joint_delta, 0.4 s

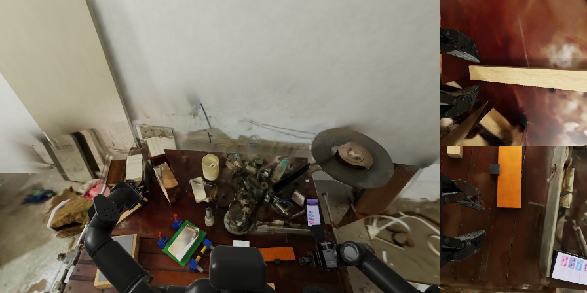R joints -73 -102 85 -133 -124 53 -41, 261 -366 74, 20 3 -98, 14 -99 -1, 39. L joints -115 54 -152 -71 -102 -27 20, 543 526 26, 35 3 -94, 56 79 23, 45. Camera -92 34 1226, 68 4 -74, 7 -100 1

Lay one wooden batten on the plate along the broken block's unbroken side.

R500500500500500500500501 L515494504511503507500455
